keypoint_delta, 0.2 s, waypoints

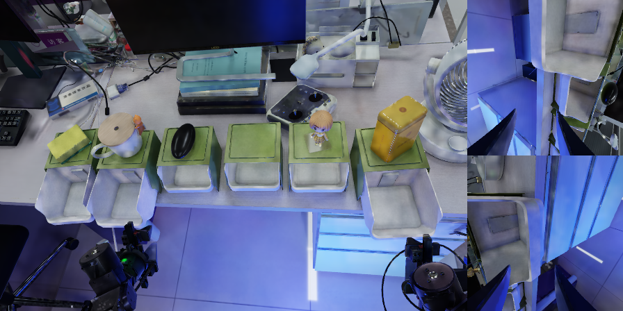R 242 770 206, 2 62 78, 0 78 -62, 45. L -335 770 270, 7 61 79, 3 -79 61, 46. Camera 852, -14 84 52, 99 17 0

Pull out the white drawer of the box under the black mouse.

R501500500499497503499503497 L550502495479503502486508493
